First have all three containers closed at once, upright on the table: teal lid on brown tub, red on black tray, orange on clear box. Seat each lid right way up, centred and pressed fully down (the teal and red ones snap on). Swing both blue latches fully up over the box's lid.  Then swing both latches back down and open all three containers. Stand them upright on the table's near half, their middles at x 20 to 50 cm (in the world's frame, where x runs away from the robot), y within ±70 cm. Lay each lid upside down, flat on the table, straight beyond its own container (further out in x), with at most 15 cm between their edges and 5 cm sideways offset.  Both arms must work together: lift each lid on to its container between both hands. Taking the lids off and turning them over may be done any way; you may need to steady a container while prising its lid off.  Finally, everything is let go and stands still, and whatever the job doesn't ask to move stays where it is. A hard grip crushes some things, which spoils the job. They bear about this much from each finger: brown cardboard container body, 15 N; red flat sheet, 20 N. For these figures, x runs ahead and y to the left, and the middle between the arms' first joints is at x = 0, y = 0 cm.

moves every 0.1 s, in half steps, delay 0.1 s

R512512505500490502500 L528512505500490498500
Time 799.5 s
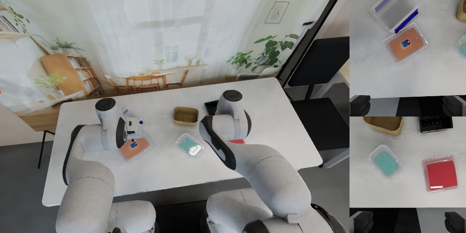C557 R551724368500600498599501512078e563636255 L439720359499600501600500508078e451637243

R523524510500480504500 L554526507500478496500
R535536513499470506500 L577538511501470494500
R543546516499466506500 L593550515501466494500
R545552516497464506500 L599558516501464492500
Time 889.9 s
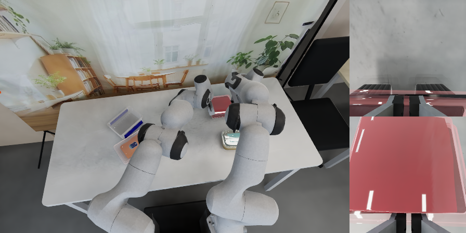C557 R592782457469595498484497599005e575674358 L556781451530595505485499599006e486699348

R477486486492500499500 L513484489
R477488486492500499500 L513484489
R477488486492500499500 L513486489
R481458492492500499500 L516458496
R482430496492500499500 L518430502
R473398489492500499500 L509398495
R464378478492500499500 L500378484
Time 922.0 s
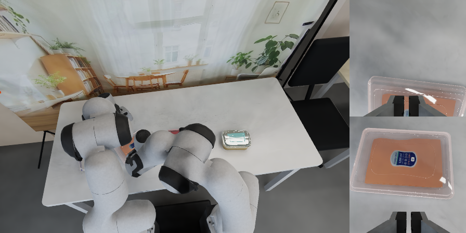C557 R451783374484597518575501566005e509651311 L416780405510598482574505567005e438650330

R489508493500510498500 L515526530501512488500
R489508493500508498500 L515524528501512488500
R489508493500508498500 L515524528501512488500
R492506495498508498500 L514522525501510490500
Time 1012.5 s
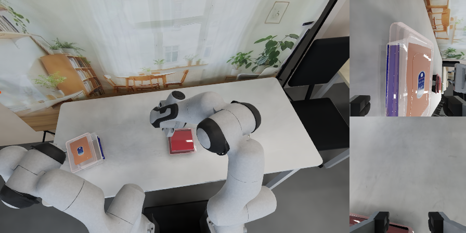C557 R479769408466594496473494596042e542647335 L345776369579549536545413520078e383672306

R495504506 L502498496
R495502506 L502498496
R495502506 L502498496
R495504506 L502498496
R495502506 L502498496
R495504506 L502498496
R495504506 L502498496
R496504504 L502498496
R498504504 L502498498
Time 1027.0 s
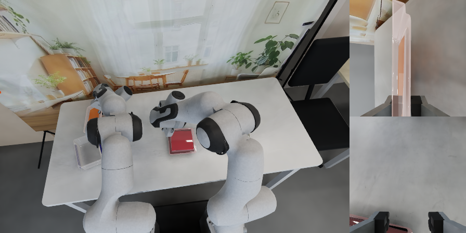C557 R479770408466594496473495596042e542647335 L377783443425566492566575506009e440682353

hold
hold
hold
hold
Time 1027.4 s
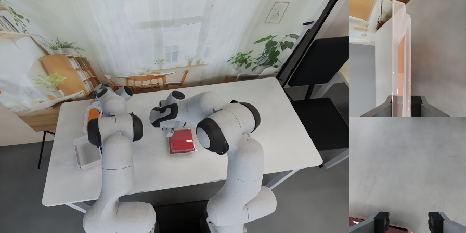C557 R479770408466594496473495596042e542647335 L376783444424565493565576506009e440682353

L500498498500500498523
L500498498500500498523
L500498498500500498522
L500494500
L502492500
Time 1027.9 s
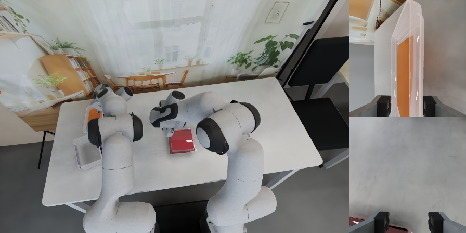C557 R479770408466594496473495596042e542647335 L376784443425565492565576506033e440683353

L502490502
L502490502
L502490500
L500492500
L502504498501498490500
L504518496502498480500
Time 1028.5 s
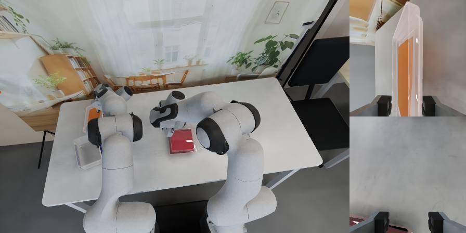C557 R479770408466594496473495596042e542647335 L376783444425565493565576506032e440683353

L508530497502500474500
L509534495501500470500
L509532495499502470500
L509528495497502472500
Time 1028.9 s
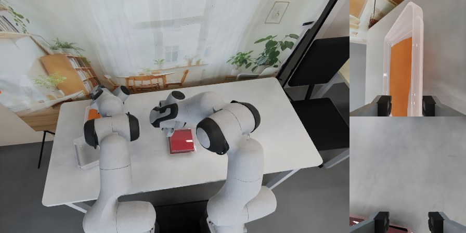C557 R479770408466594496473495596042e542647335 L377786444432573494572569510032e437682353

L509520495496504480500
L509518495496504482500
L510520497496504482500
L512522497496504480500
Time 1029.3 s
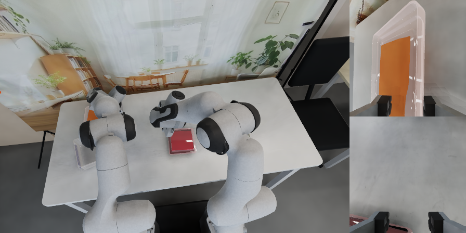C557 R479770408466594496473495596042e542647335 L377789444439579495578561510032e433683352

L510524497498504478500
L508518497498504484500
L506514497497504488500
L506512497495504491500
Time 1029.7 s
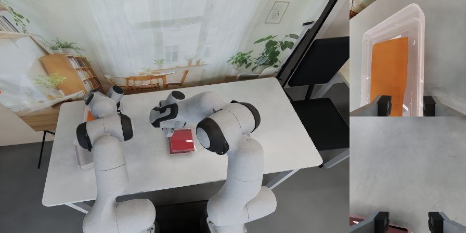C557 R479770408466594496473495596042e542647335 L377791444445583495583555511032e431683352

L508510497495504493500
L508510497494504495500
L506508497494504495500
L504508496496502496500
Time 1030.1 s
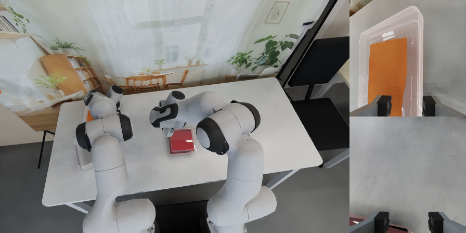C557 R479770408466594496473495596042e542647335 L378792444446584495584554510032e430683351

L502508496
L500506496
L500506498
L500504498
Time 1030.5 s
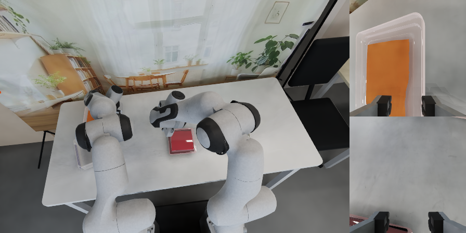C557 R479770408466594496473495596042e542647335 L378792444448585495585553509032e430683351

L500504498
L500504498
L500504498
L508502499
L518500500
L528494501
L536486503500500498500
L530450503501500488510
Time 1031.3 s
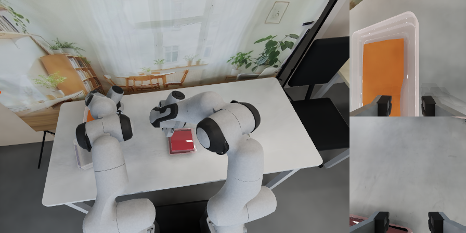C557 R479770408466594496473495596042e542647335 L380793444449586495585552508032e430682351

L524416502502498480510
L514386497503500472507
L507366493503500468500
L505362486503500466500
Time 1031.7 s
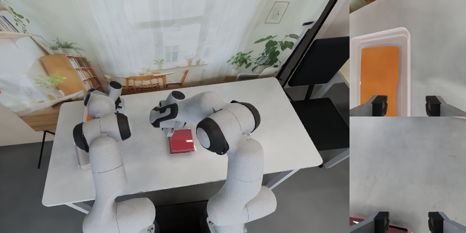C557 R479770408466594496473495596042e542647335 L384786446458591496590542509041e429678349

L508368483501500466500
L510406481500502476500
L512442483499502488500
L512474483
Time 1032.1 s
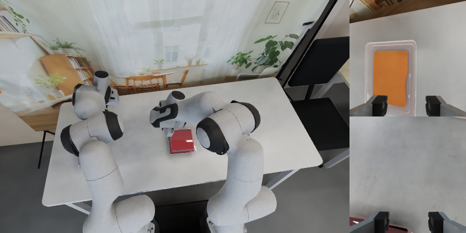C557 R479770408466594496473495596042e542647335 L383769446473596498596527510041e424669343

L513490485
L511494487
L507488491
L503486492
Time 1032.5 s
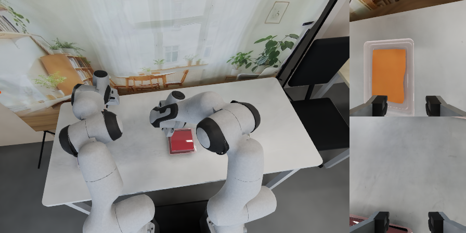C557 R479770408466594496473495596042e542647335 L385769445475597498596525510041e424668342

L501484494
L500488496
L500494496
hold
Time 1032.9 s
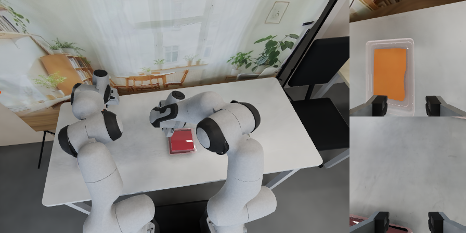C557 R479770408466594496473495596042e542647335 L385767445475597498596526510041e424666341

L500504500
L500504502
L500504504
L498502504
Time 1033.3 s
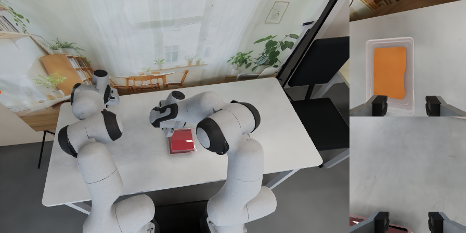C557 R479770408466594496473495596042e542647335 L385767444475597497596526509041e424666341

L498502504
L498502504
L498502504
L498502504
L498502504
L498502504
L498502504
L500502504
L500502504
L500502504
R513486495496514504510 L523508486503488492511
R527472493491526507510 L547514470507476485511
R529468491489528507507 L556516465508474483506
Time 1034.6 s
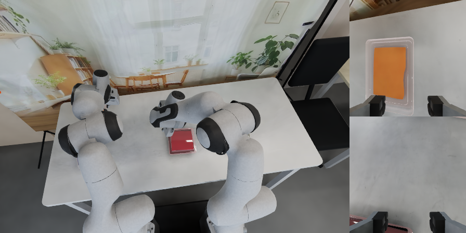C557 R479769409466594496476495597049e542647335 L386767444475597497596525512048e425666341

R540468484485534509500 L571516451508470479500
R544470476483536510500 L580510441510466477500
R539476474485532509500 L572502443510470479500
R539480472483534510511 L574498437510468479510
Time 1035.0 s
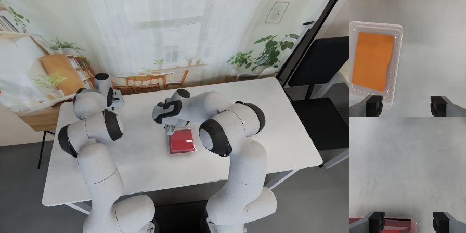C557 R483766409463593497490499599052e544645333 L393771441484599496595516525052e425664340

R539482472481536510511 L577498431508466477510
R533486473483532510507 L568498436508470479507
R537486473481534510500 L571500432508468477500
R539488472481536510500 L575502429506464476500
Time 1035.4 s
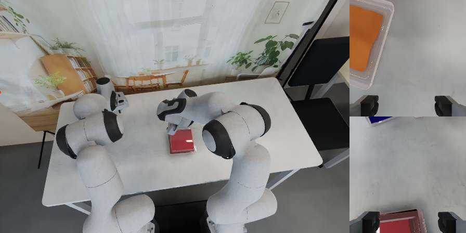C557 R489764408458591497508507599063e546642329 L405774434496600497591505541061e427659337

R533488473483532510500 L566500436506468478500
R537490473481534510514 L573500433504466478513
R537490473479536512514 L577500431504464476513
R533492475481530510509 L566498438504470480508
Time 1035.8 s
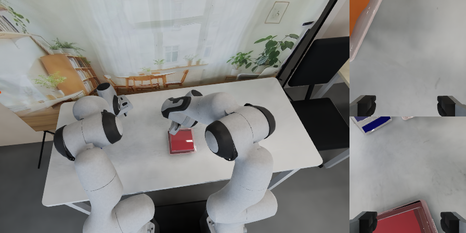C557 R494763406454589497524516596074e548640327 L414776427508600498583495556070e428656333

R537494475481532510500 L569500434502468480500
R539494476479536510500 L573500433500464478500
R534496477481532510500 L564498440502468482500
R537498475479532510500 L568500436500468480500
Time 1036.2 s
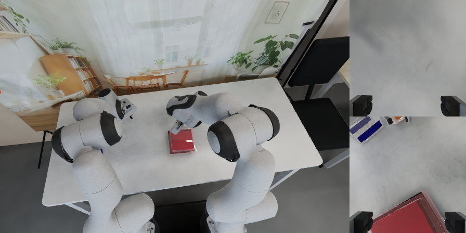C557 R498763405451587496537524590078e550640326 L423778421518598499573488567074e428653331

R540498476479534512500 L571500432498466480500
R536498477481530510500 L562498440498470482500
R538500478479532510500 L564500436496468482500
R540502478477536510500 L569500434496466480500
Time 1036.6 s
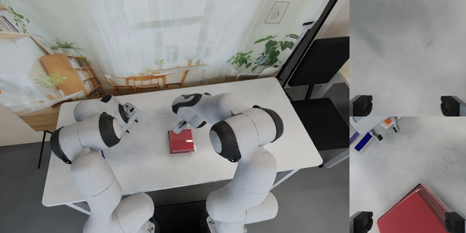C557 R504763403447585496550535579078e552639325 L435780413531595500559481579074e428651329

R534502479481532510500 L560500439496470484500
R536504479479532510500 L564502436494468483500
R538506478477534512500 L567502434492466481500
R534504479479530510500 L558500441493470485500
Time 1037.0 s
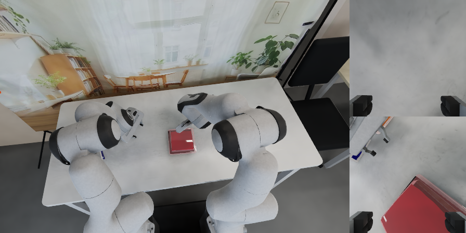C557 R508765401443582496560545567078e553638324 L445782407541591501543479588074e428650327

R536508479477532512500 L560502437490470483500
R538510480477534512500 L565502434488470483500
R532508481479530512500 L554500441489474485500
R536512481477532512500 L558504439487472485500
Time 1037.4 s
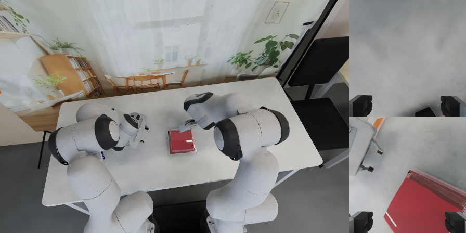C557 R513766400440580495566553553078e555638325 L453784401550586502530480593074e428649327

R536516481475534512500 L562506436486470483500
R532516485479530510500 L554506443487474485500
R532524485477530512500 L558510441485474485500
R529526487477528512500 L555512445485476485500
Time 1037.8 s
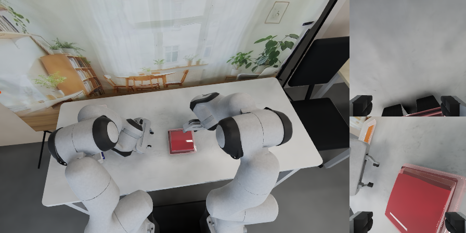C557 R519768398436577495571561535078e557639325 L464785393560580504513486598074e427649326

R529530487477528512500 L553514447485476485500
R521526490483522508500 L536514459491484489500
R517526492485518509500 L530512465493486491500
R513526493485516509500 L525512468493488493500
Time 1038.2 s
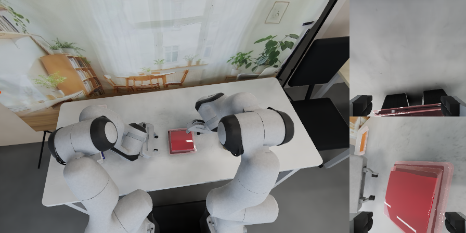C557 R523770396434575495573565522078e558639326 L472786388566575504502492600074e426650326

R511526493487516509500 L525510468495490493500
R511526495489516509500 L523510470495492493500
R510524497491514509500 L519508472496494496500
R508522499491512507500 L517508473498494496500
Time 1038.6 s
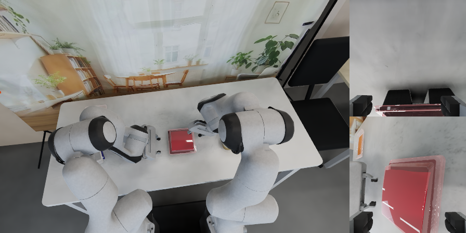C557 R525773395433574495573567514078e559640328 L476787385569572505496497600074e425651327

R508520499491512507500 L514508475498494496500
R506520501491512507500 L514508475498494498500
R506518501493512507500 L512508475498496498500
R504516502495510508500 L508506479
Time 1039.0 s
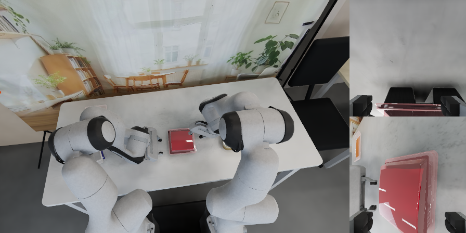C557 R527775394432573495573568508078e560641330 L479788383572569506491501600074e424652328

R502512504497508508500 L504504480
R500510504497506506500 L500504484
R499508506499506506500 L500502484
R497506506499506506500 L500502484
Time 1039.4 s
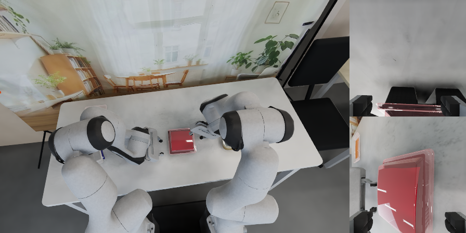C557 R527776394431573495572569506078e561642331 L479788382572569505491502600074e424652328

R497506506499504506500 L500502484
R499506506499504506500 L499502486
R500506504 L497502490
R500504504 L498502496
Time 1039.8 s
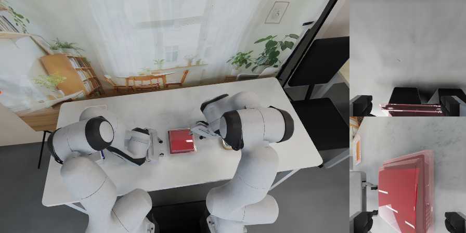C557 R527776394430571496571570504078e561642331 L480788381572569506491501600074e423652328

hold
hold
hold
hold
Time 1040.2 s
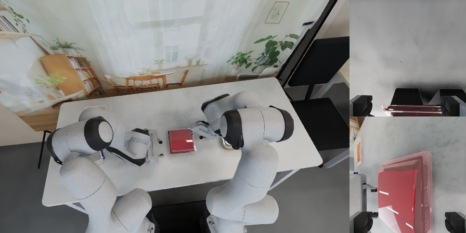C557 R527777395429570496570571503078e562643332 L479788380572569506491501600074e423652328

hold
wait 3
R494506497 L506508503500500498500
R488514497 L510518503500500496500
R484520496 L516526506501500494500
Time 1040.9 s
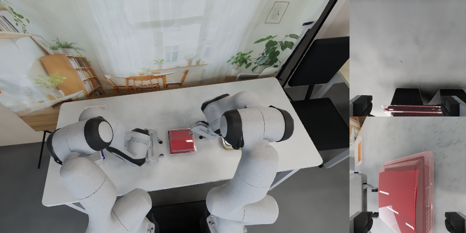C557 R527777395429570496570571504078e562643332 L479788380572569506491501600074e423652328

R482526496 L517532508501498492500
R488524499 L513526509501498494500
R490526503 L515524509501500492500
R489526505 L513520509503500492500
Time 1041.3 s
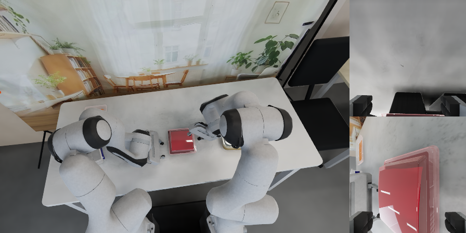C557 R524779394428569496569573504078e561644334 L482792380574567506491501600074e420656331

R489526505501498494500 L513518509503500492500
R487526505501498494500 L513516509503500492500
R487526505501498494500 L513514509501500492500
R485526505501500494500 L515512509501500490500
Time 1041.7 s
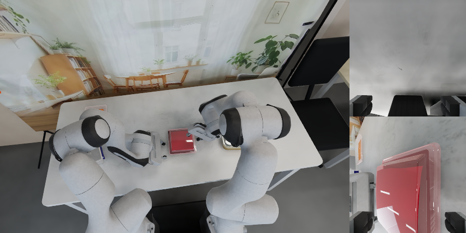C557 R523781394427569495569573504078e561645336 L484794380576564507491501600074e418660333

R489522505501500494500 L511510509501500492500
R491518505501500494500 L507506507501500494500
R495514506503500494500 L503502506
R497512506503500492500 L501500506
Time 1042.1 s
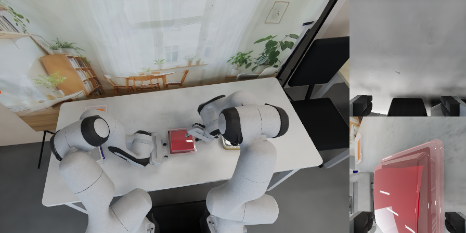C557 R521783394427568495568573504078e561646337 L485795380578563507491501600074e417662334

R500512504503500492500 L499500506
R500510502501500494500 L499500506
R498508502 L500500504
R500506502
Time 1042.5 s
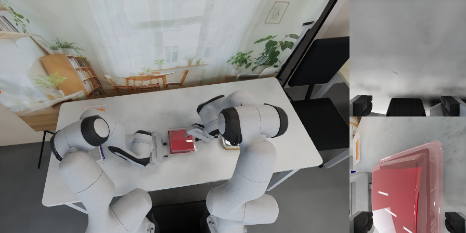C557 R521783394429570495570572505078e561647338 L485795381578562507491501600074e417662335

R502504502
hold
hold
hold
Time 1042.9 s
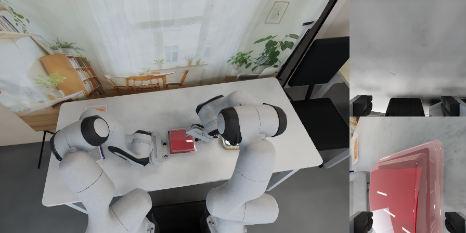C557 R521784395429570495570571505078e560647338 L485795381579561507491501600074e416663335

hold
hold
hold
hold
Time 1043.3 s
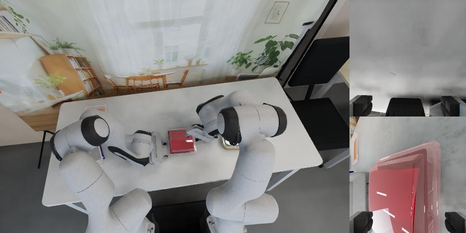C557 R521784395429571496570571505078e560647338 L485795381579561507491501600074e417663335

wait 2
L510498501500500498500
L522498504501500494500
L522498502501500494500
L526500504501500492500
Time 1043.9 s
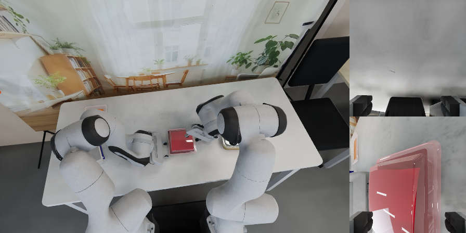C557 R521784395429571496570571504078e560647338 L486795381579561507491501600074e417663335

L526500504503500492500
L528500505503500492500
L528500505503500492500
L528498505501500492500
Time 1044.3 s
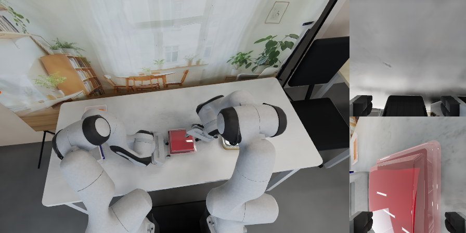C557 R521784395429571496571571504078e560647338 L489796381581558507491501600074e417664336

L528498505501500492500
L524498504501500492500
L518498504501500494500
L512498503
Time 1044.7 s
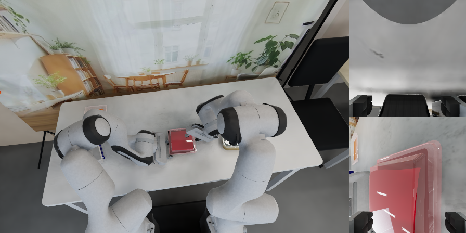C557 R521784395429570495570571504078e560647338 L492796382583556507491501600074e417666338

L510496503
L508496503
L506494503
L506496501
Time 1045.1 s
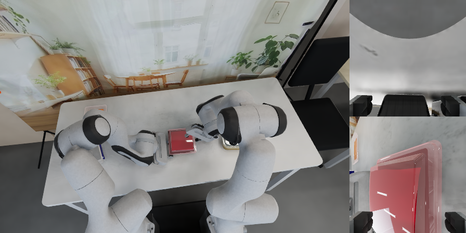C557 R521784395429570495570571504078e560647338 L493796382583555507491501600074e416667338

L502496500
hold
hold
hold
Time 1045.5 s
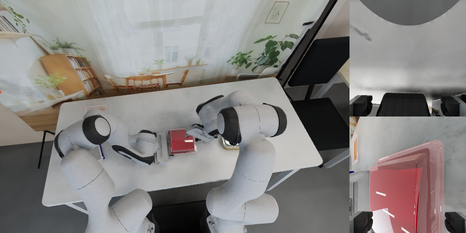C557 R521784395429570495570571504078e560647338 L494795382584554507492501600074e416667338

hold
hold
hold
hold
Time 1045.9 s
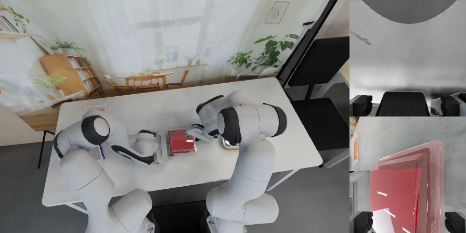C557 R521784395429570495570571504078e560647338 L494795382584554507491501600074e416667338

hold
hold
L500502498500500502460
L500502498500500502460
L500502498500500502460
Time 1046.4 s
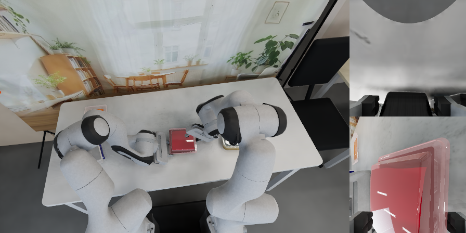C557 R521784395429570495570571504078e560647338 L494795382584554507491501600057e415667338

L500502498500500502460
L498502498500500502460
L498502498500500502460
hold
